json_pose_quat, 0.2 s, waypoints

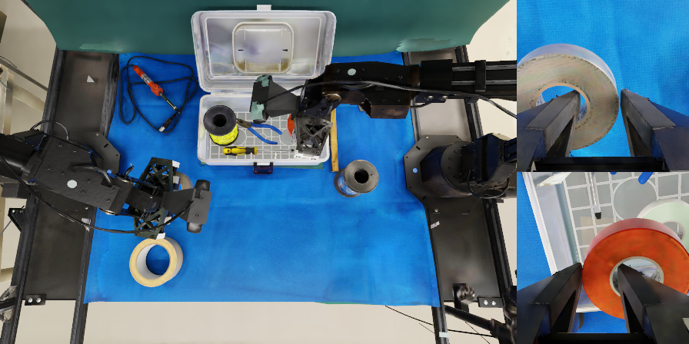R 65 -87 128, 0 7 -100, 99 -12 -1, 23. L -79 200 98, 7 -7 -100, -99 15 -8, 24. Camera -139 10 680, 21 0 -98, 1 -100 0
{"right": {"position": [0.065, -0.087, 0.128], "rotation": [0.026, -0.749, -0.661, -0.021], "gripper": 0.023}, "left": {"position": [-0.079, 0.200, 0.098], "rotation": [0.001, -0.649, 0.760, -0.049], "gripper": 0.024}}

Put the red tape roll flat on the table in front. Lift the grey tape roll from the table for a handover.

{"right": {"position": [0.027, -0.097, 0.123], "rotation": [0.026, -0.736, -0.676, -0.009], "gripper": 0.000}, "left": {"position": [-0.083, 0.188, 0.106], "rotation": [0.038, -0.651, 0.754, -0.079], "gripper": 0.000}}
